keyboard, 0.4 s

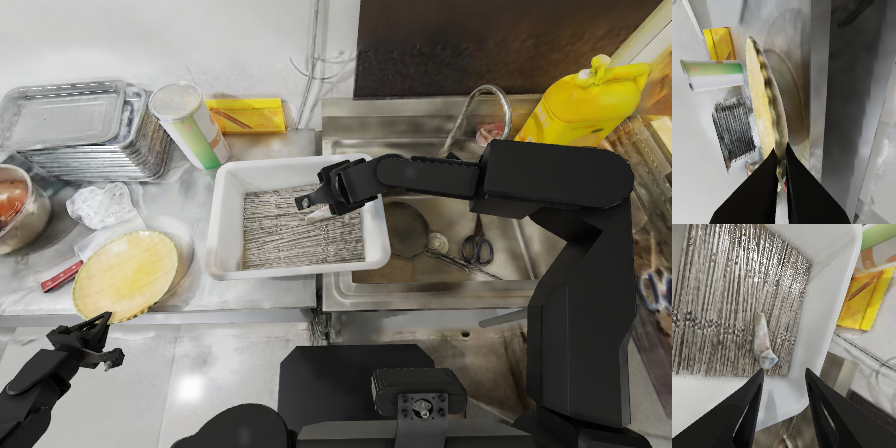R -12 572 354, -35 85 40, -34 -51 79, 47. L -521 691 92, 11 53 84, -7 85 -53, 6. Camera 750, 1 90 43, 100 -1 0

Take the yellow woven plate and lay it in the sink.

R> r2 L> a3 r50 i3 x6
